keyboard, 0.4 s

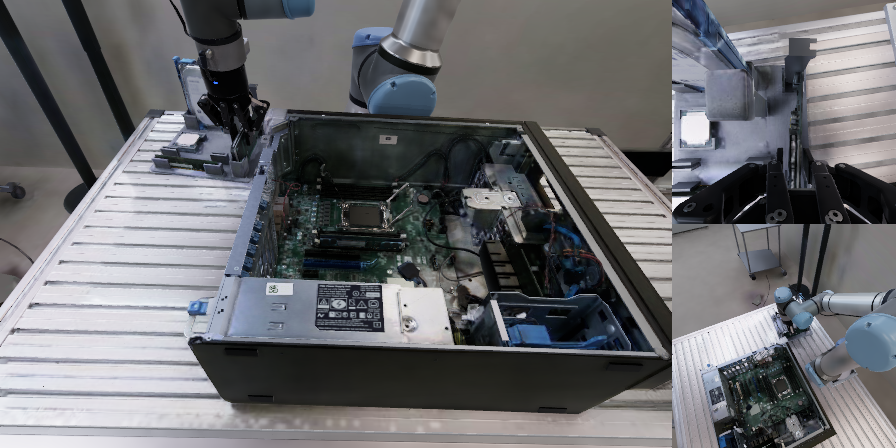R -179 404 628, 3 99 14, 99 0 -16, 27. Camera 468, 3 72 69, 100 -4 0

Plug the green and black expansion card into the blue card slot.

> x27
